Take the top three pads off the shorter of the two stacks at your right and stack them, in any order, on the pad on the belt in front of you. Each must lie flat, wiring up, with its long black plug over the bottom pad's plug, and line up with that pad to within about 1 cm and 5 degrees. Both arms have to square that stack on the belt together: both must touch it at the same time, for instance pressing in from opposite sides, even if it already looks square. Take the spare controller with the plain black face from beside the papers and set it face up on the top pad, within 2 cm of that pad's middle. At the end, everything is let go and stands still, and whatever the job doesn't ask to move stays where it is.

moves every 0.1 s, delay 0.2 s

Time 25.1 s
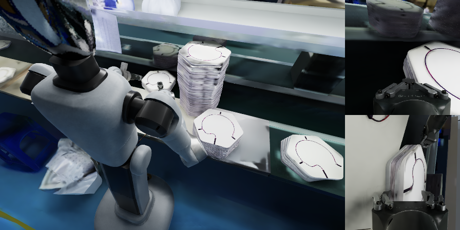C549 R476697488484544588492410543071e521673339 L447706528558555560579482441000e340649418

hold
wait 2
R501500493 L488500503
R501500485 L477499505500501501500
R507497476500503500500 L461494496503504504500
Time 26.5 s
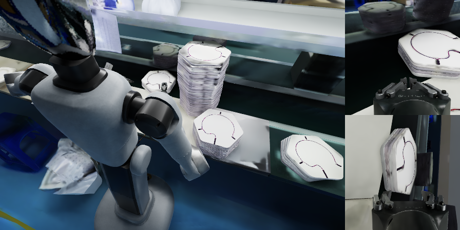C549 R488685473505538592501407538071e521673323 L426694502560559553568497427007e313621407

R503503493 L468448470501501502514
R501504496e487503494 L461453473501500502522
R501504497e485504494 L456459472501499502515
R501505497 L448471470500498503522e526395470
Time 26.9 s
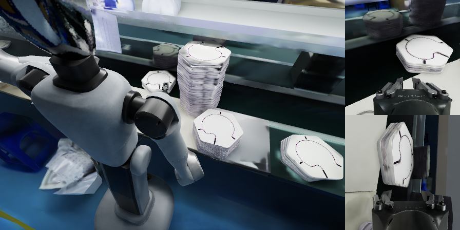C549 R491682470510536593504407536071e515675318 L414674489560560553567498426025e305585400

R502506497 L445475472500498502515e528416464
R500504498 L440484474500498502521
R499503499 L437488477501498502514
R499502499e490502497 L435493479501497502520
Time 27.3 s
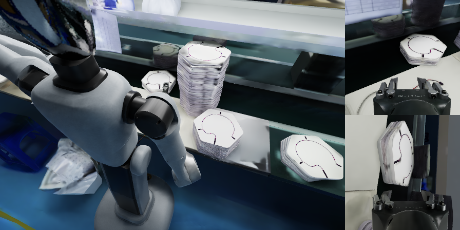C549 R492683469510537592504407537071e512676317 L394663476558561553569498427049e313547389

Re490502498 L433495482501497502513
L431496482501497502519
L430496483501497503513
L431499484501497503518
